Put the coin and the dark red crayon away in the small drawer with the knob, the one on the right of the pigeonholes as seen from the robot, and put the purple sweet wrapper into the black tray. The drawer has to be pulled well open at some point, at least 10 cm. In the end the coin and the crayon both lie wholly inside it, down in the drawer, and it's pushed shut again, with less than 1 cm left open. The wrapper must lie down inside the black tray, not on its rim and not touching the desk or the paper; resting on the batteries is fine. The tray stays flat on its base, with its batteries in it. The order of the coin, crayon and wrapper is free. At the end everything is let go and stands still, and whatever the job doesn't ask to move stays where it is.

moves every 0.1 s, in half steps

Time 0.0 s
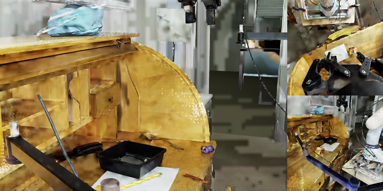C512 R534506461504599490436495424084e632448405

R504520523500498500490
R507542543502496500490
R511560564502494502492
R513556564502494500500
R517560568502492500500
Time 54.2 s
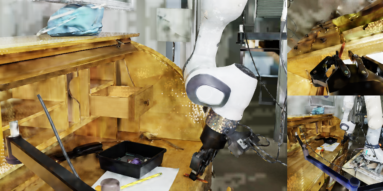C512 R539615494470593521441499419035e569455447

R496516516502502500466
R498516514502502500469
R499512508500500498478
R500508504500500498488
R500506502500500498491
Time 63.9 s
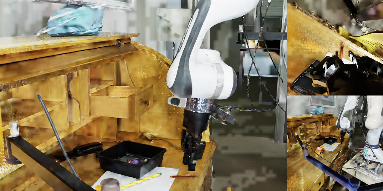C512 R534610500488599497521500402036e578452450

R498496498
R498496496
R498496496
R498498496
R500500496
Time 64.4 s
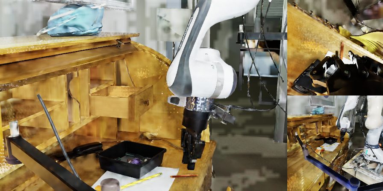C512 R534609500488599497520500402036e578451450

R500500496
R502502496
R495514493
R489524493500496502500
R482532496
R484538500
R487536511
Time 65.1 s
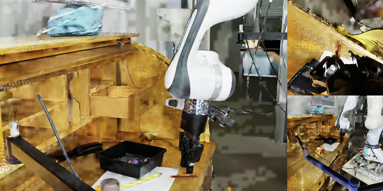C512 R532610497488599496522498402036e577452450

R490536517
R492536519
R494532519
R494530519
R494528519
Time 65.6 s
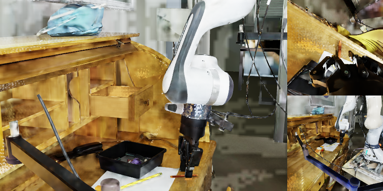C512 R532614496488599495522498402036e575454453

R494526517
R494526517
R494526517
R494526517
R496522518
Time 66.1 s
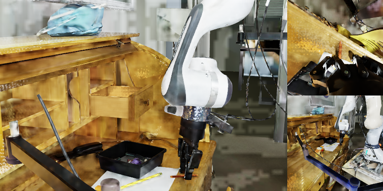C512 R531615496488599495522498402036e574455454

R496520518
R496518518
R496516518
R494516515
R496516514
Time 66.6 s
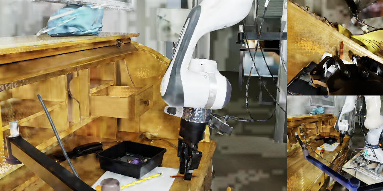C512 R531617498487599496522499402036e573456455

R497514510
R499508506
R502506502
R502506500
R502506498
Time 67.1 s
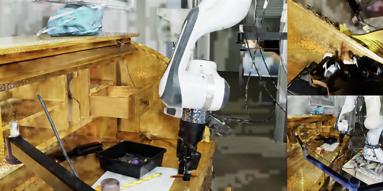C512 R530617499487599497522500402036e572457456

R502506498
R502506498
R502506498
R502506498
R502506498
R502506498
R502506498
R502506498
R502504498
R502504498500498500464
R502504498500498500464
R504504498498500498467
R506500497498500498476
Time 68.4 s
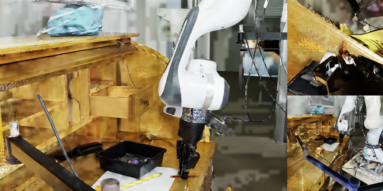C512 R530617499486599497523501403012e573457456

R500500500500500500486
R500500500500500500491
R500500500500500500491
R500500500500500500491
R500490500
R500480500
R504462500
R506446501
R508426501
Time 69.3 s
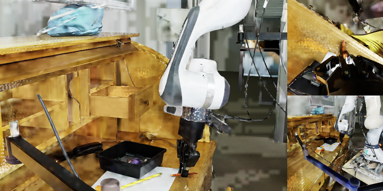C512 R530615501486599499523502403009e573456455

R509412493
R510422483
R511438475
R513456471
R511468471
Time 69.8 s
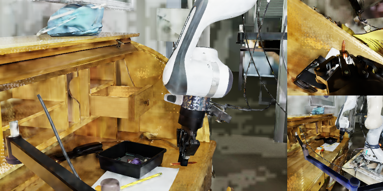C512 R530608503485599499523503403009e578452451

R511474473
R511476473
R506474479
R504476486
R498480496
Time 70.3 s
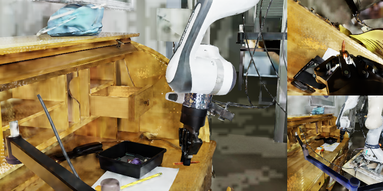C512 R532606499486599497523500403009e580450448

R498488500
R500498504
R500504504
R500508504
R498508504
R498508504
R498508504
R498506504
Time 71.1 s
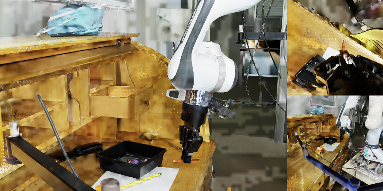C512 R532604499486599497523501403009e582449447

R497506506
R495504506
R495502508
R495500508
R495500506
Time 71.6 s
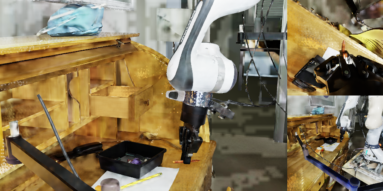C512 R531605499486599497523500403009e581450447

hold
hold
hold
hold
R485460512500508504491
R469418525499516506491
